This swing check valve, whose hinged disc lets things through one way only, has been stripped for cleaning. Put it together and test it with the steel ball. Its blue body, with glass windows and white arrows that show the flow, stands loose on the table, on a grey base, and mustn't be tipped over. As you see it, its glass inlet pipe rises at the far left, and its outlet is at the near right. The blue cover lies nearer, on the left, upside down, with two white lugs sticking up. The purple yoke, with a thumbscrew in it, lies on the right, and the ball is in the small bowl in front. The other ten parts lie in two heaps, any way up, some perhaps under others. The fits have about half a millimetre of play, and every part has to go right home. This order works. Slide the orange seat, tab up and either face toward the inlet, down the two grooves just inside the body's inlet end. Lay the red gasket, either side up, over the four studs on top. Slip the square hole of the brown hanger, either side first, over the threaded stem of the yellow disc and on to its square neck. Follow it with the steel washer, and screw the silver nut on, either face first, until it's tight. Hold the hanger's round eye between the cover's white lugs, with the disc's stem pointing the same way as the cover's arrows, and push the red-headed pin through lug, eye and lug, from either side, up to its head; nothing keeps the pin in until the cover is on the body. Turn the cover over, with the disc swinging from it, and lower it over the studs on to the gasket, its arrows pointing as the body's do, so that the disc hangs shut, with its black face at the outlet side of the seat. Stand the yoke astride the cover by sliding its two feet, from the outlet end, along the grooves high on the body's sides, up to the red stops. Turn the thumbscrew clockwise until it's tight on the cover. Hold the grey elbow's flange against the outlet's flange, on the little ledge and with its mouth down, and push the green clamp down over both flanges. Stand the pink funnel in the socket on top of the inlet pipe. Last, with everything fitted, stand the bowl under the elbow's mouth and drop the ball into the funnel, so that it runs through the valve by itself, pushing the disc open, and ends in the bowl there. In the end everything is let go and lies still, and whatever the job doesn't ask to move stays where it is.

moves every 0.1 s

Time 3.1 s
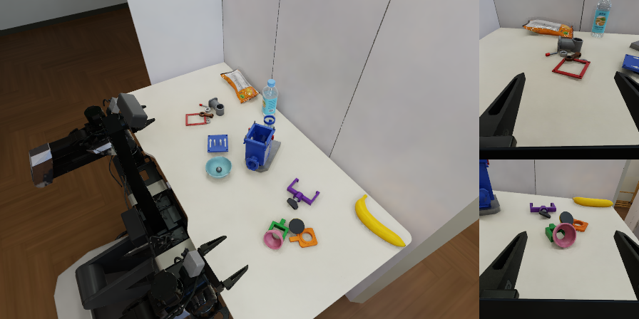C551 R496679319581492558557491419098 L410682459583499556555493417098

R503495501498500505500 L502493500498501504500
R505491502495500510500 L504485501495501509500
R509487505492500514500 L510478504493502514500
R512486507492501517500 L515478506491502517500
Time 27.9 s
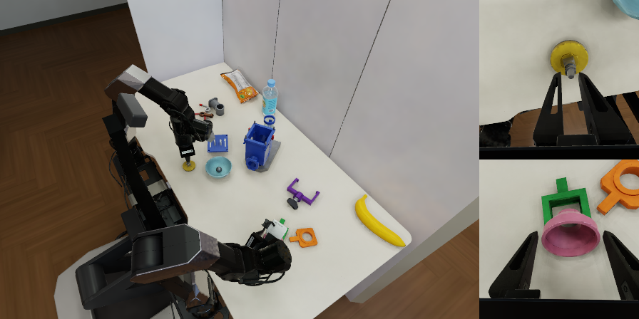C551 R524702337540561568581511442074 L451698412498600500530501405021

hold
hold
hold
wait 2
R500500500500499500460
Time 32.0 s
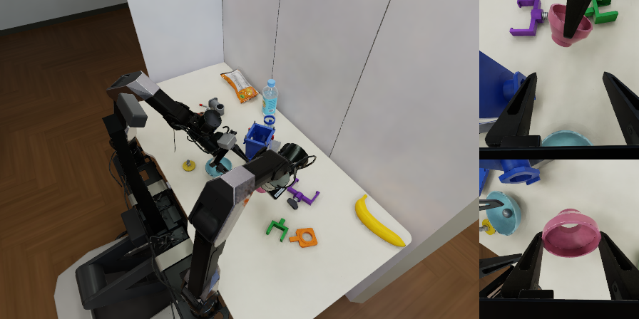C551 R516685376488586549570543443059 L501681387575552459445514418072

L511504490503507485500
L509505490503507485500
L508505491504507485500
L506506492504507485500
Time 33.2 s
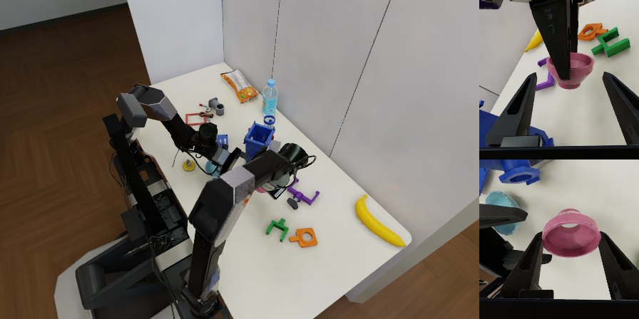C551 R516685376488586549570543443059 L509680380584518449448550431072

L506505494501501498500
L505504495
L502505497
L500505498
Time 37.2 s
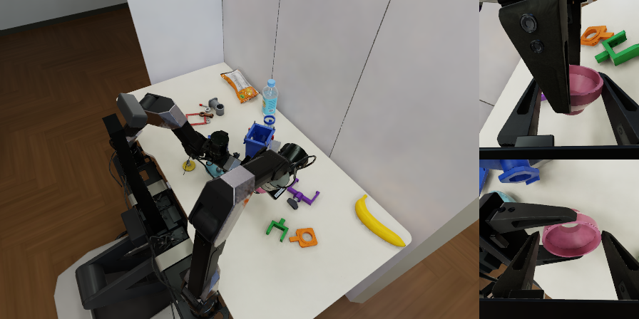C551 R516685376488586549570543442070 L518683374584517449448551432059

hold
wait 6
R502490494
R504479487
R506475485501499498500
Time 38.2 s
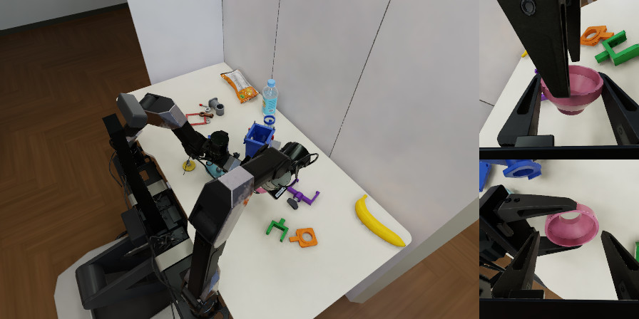C551 R516680373487586549570542443070 L518683374584517449448551432059

R507476485501497496500
R506487487500492492500
R507496489500489489500
R506502489499487488500
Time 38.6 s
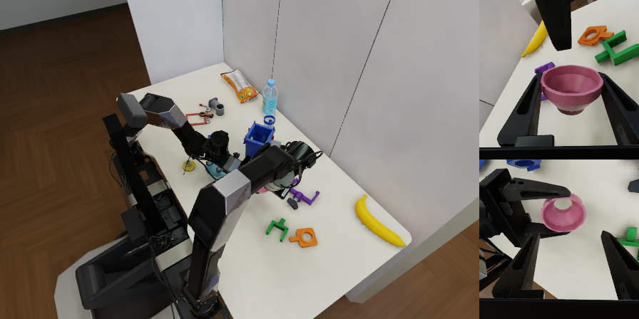C551 R519675368492587548582533454070 L518683374584517449448551432059

R506504490498487488500
R506504491498487488500
R505504492498486488500
R505505492497486489500
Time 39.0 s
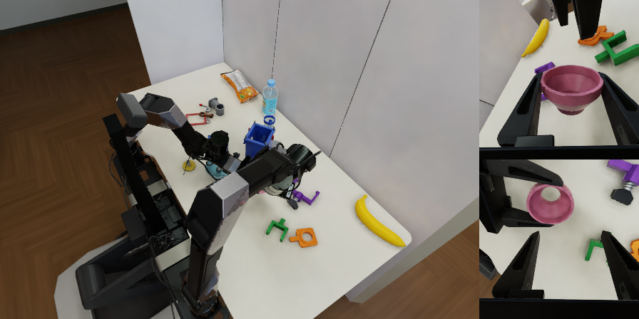C551 R521676365498590544595516472070 L518683374584517449448551432059

R505506492497487489500
R506506492497487489500
R505506492497486489500
R505506492496486489500
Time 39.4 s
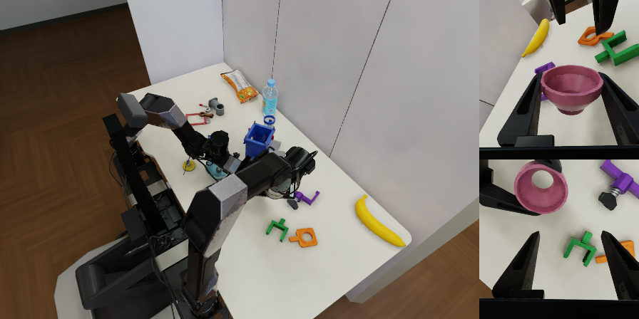C551 R523678362505591541600499492070 L518683374584517449448551432059

R505507491496486489500
R505506492496486489500
R504506491495486489500
R504506492495486490500
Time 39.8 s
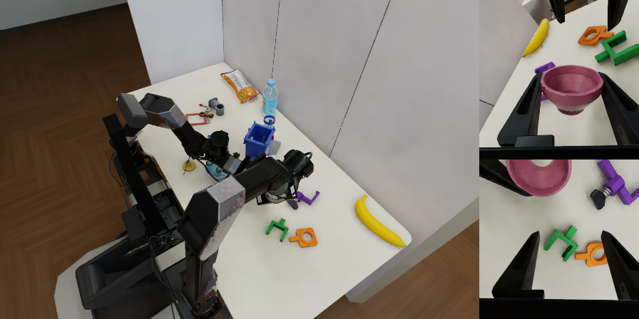C551 R525681359511592537597482514070 L518683374584517449448551432059

R504507492495486490500
R505507492494486490500
R504507491494486490500
R504506492494485490500
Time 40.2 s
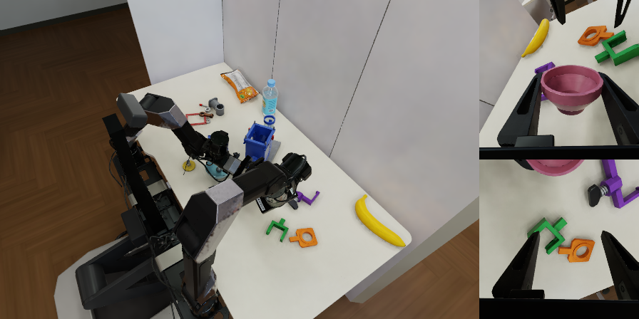C551 R527683356517593533590471534070 L518683374584517449448551432059

R504506491494485491500
R504506491493486491500
R505507491493486491500
R504507492493486491500
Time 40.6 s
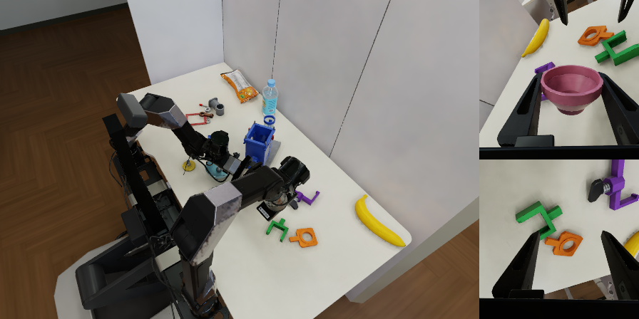C551 R529685353524593529575464556070 L518683374584517449448551432059

R504507491492486491500
R503507491492486492500 L499485500497501498490
R503507491492486492500 L498470500494503497490
R503506491493487493500 L497458500493504495490
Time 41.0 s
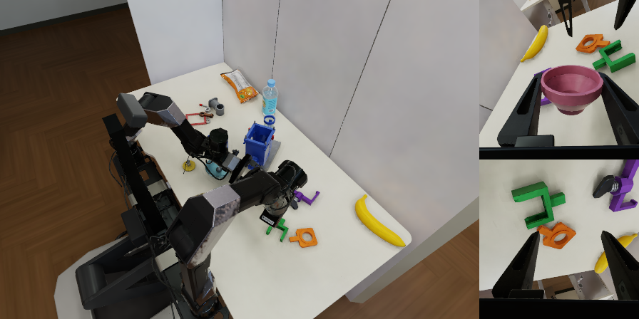C551 R531687350531592524553463576070 L517678373583514445446548431059

R502505492493489494500 L498453502493503494490
R502505493494492495500 L497459503493503496490
R502505494494491495500 L496460504493503496490
R502505494494490495500 L496459507493503496490
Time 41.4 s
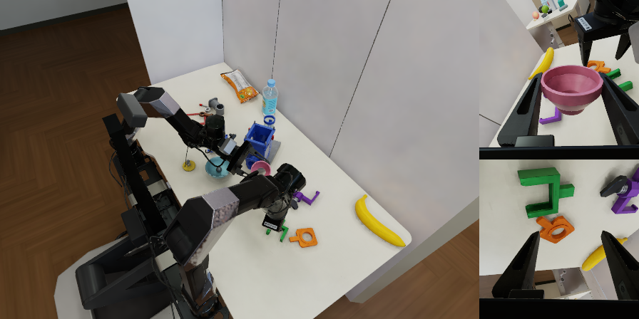C551 R532689347535591520539466586070 L516663374580504440445544429059

R502505494494491495500 L496460507493503496490
R502505493493491495500 L496460510493503496490
R502505493493490496500 L495461513493504497490
R502505494494491496500 L496462514494503497490
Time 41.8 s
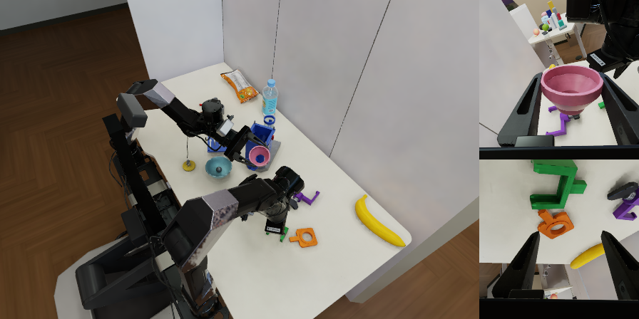C551 R533690345539591517523472593070 L514649377577496436442539429059

R503505493493491495500 L497462519493502497490
R503506492492490495500 L497464522492503498490
R502506493493491496500 L498467523493503498490
R502506493493491496500 L501473528494502499490
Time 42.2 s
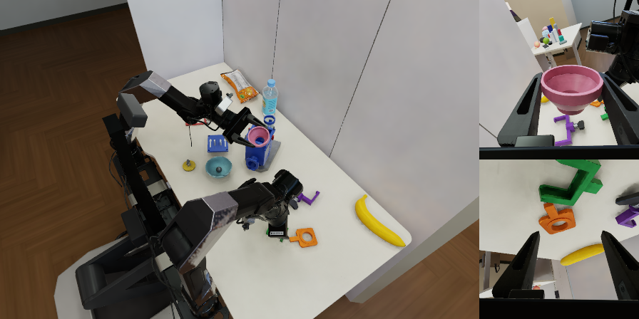C551 R534692343542589514510480597070 L513639383573489433439533428059

R503506493492491496500 L503478533494502500490
R502507493493492496500 L505482535494501500490
R503507493493492497500 L508490536494500501490
R503508492492491497500 L511497537494500502490
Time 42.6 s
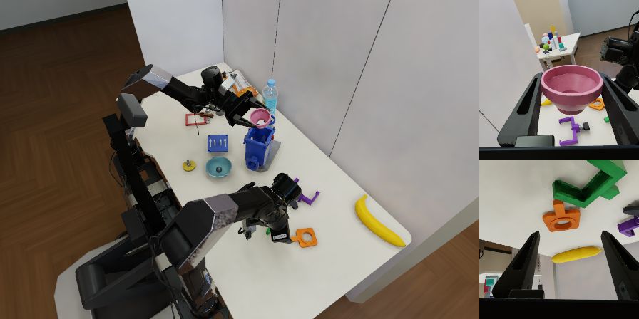C551 R535694341546588511496490599070 L514632395571484431436526428059

R503508493493492497500 L512502536495499503490
R503510495494495498500 L514510536496498504490
R504511496495496498500 L513512535496499504490
R505511497496496499500 L513513534496499504490
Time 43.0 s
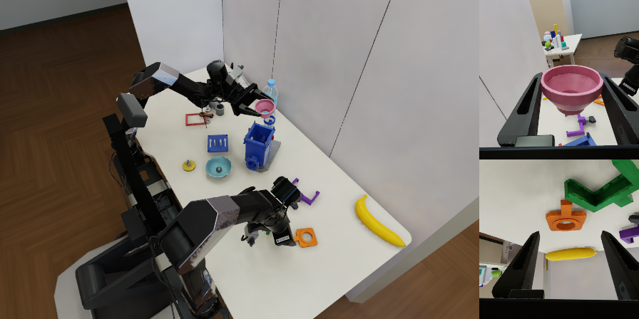C551 R537696339550586509486498599070 L518634408572483433435517426059

R502509497497498500500 L513517533496498504490
R501505498 L512520532496498504490
R500503499 L512522531496498505490
R500502499 L511525531496498505490
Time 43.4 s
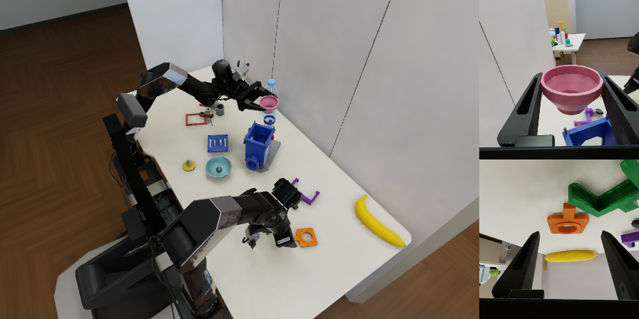C551 R538698339550586508485499599070 L522639420574483435435510424059

R500502499 L510527530497499504490
R500502499 L509527528497499504490
R500502499 L508527523497498503490
L506524517498499502490
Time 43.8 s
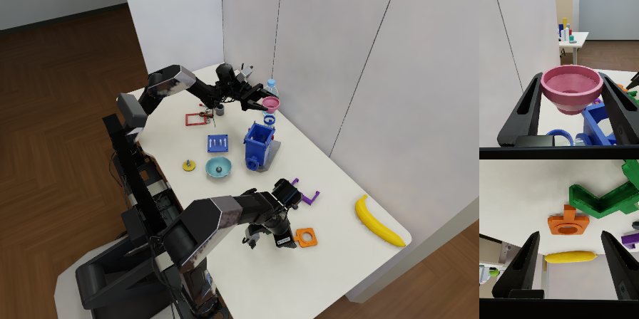C551 R538698339550587508484500599070 L526649431575483437436503423059

L504522512498500502490
L503518511
L502514508
L502511505499499501490
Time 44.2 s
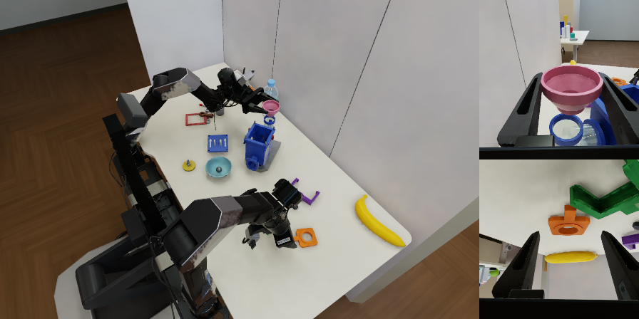C551 R538698339549587508484500599070 L527655434576483437436502423059

L501510503
L501510503
L501510503
L501510503
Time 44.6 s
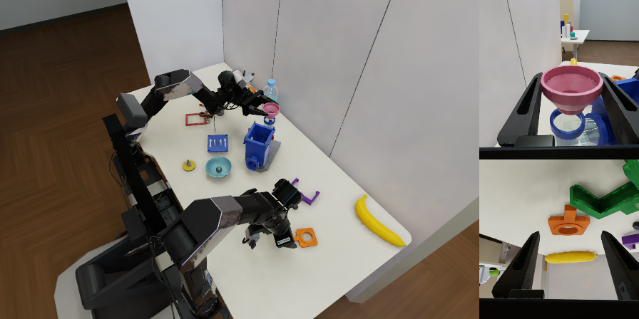C551 R538698339550587508484500599070 L527658435576483437436501423059

L501509503
L501507502
L500504502
L500501502
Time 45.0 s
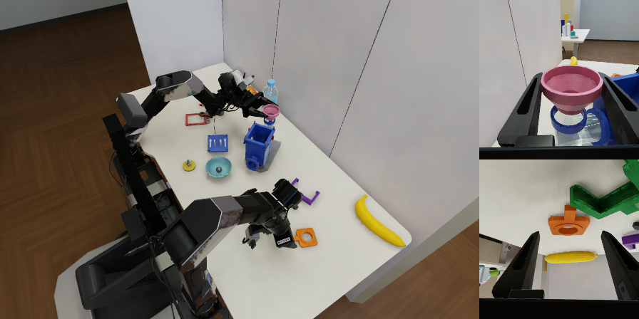C551 R538698339550587508484500599070 L527660435576483437436501423059

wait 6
L499500501
L498499502
L498498501
L499498501
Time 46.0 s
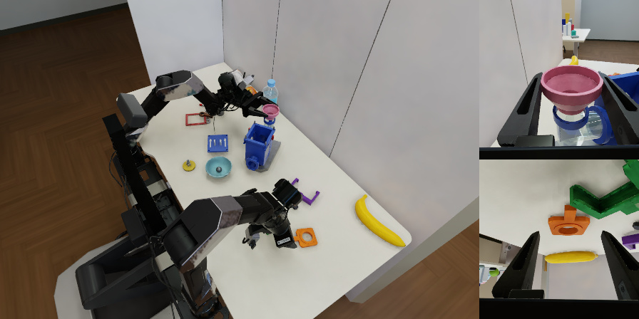C551 R538698339550587508484500599070 L527660436576483438437500423059

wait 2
L500503500
L500506500
L500505500
L501508500
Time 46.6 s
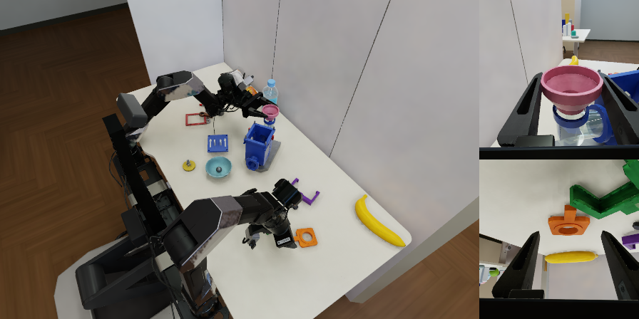C551 R538698339550587508484500599070 L527661436576483438437501423059

L500508500
L500506500
L500507500
L500507500
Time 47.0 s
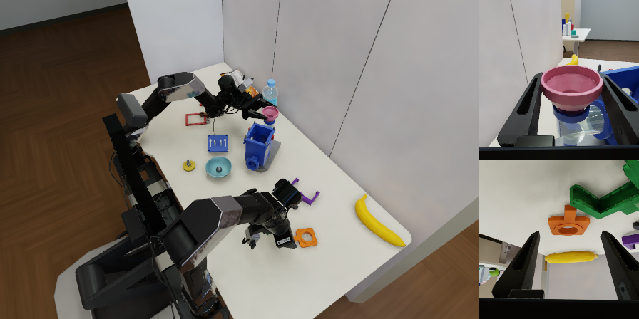C551 R538698339550587508484500599070 L527663436576482437437501423059

L500507500
L501506500
L501506501
L501503501
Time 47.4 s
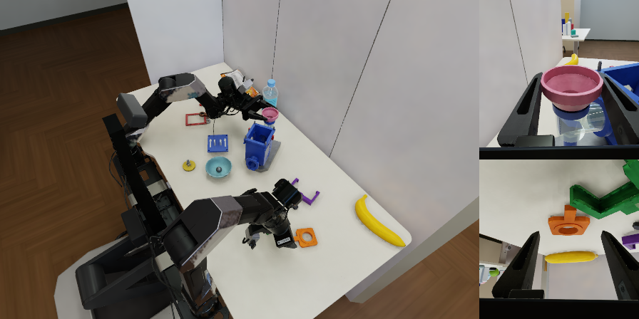C551 R538698339550587508484500599070 L527664436576483437437501423059

L500502501
L500502500
hold
hold
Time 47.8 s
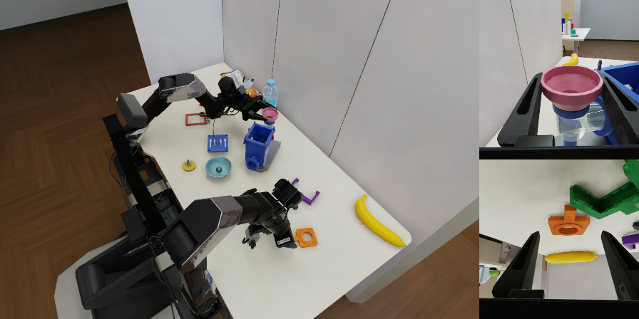C551 R538698339550587508484500599070 L527664436576483437437501423059

hold
L500500500500500501514
L500501500500500501509
L500500500500500500506
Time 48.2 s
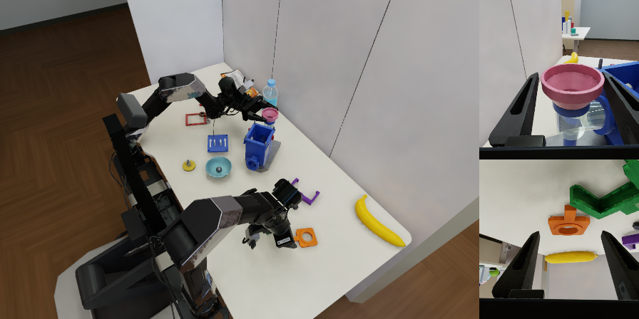C551 R538698339550587508484500599070 L527665436576483437437500423068

hold
hold
hold
hold
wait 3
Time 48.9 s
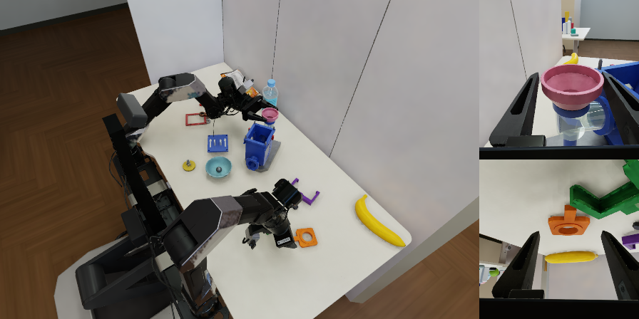C551 R538698339550587508484500599070 L527665436576483437437500423068

R501504500500500500460 L495500503
R503507501500500500460 L490500507
R504510500500500501473 L489501510
R504511501500500501492 L489498509
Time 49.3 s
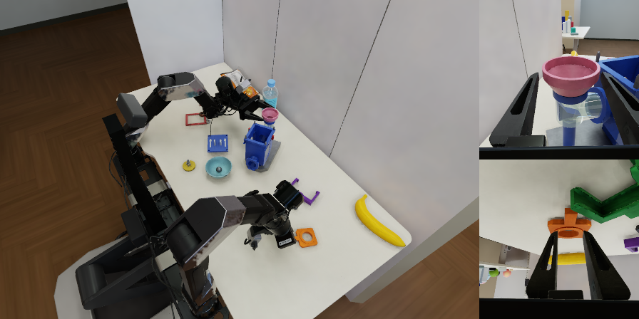C551 R539701339550586508485500599029 L524666439576484437437500423068

R502507500 L494498505
R502507501 L497498502
R503506501 L499498500
R502507501
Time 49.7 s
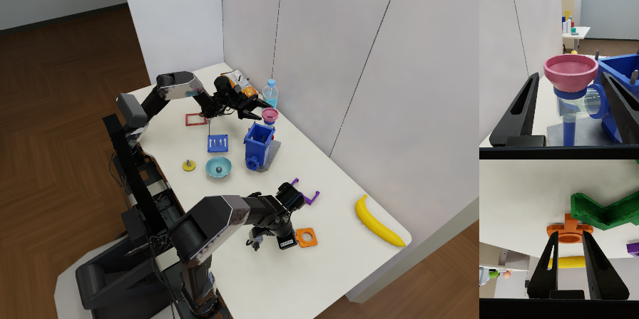C551 R541703339550586507485500599028 L523666439576483438437500423068

R502507501
R503507501
R503508501
R502506501
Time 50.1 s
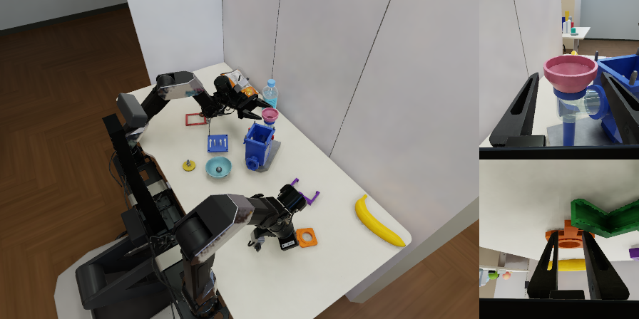C551 R542706339550586507485500599028 L523666439576483438437500423068

R500503500
hold
hold
hold
hold
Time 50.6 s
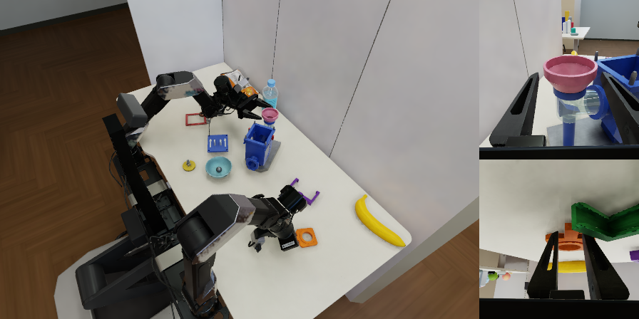C551 R542706339549587507485501599028 L522666439576483437437500423068

R500500500500500500472
R500500500500500500472
R500500500500500500486
R500500500500500500487
R500500500500500500487
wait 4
R501486505502502499490 L491501509500498502500
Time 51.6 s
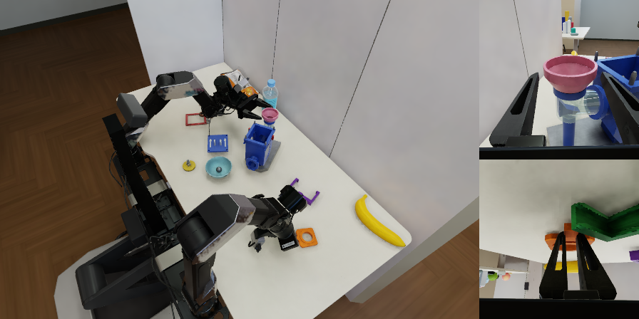C551 R542706339549587507485500599013 L522666440576484438437500423068

R503472510505504499490 L482502519500496504500
R504475510505502498490 L486499516500497503500
R505473514507504497490 L486496518501494504500
R504471517510508499490 L483497522502490507500
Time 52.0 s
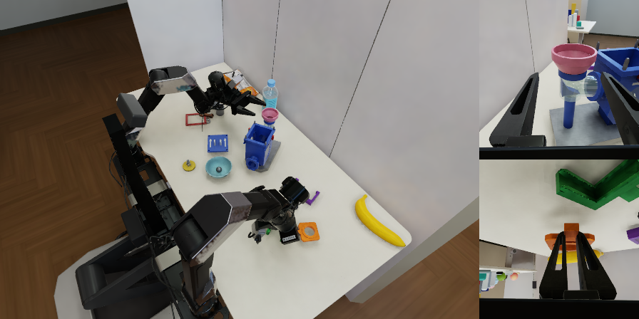C551 R543698342549586509493493600013 L516667447581490443442496419068

R506470519510507498490 L483494522502490507500
R505470521511508499490 L481493524502489507500
R503469523513511500490 L479498525503488510500
R503478517509506499490 L486498517502492507500
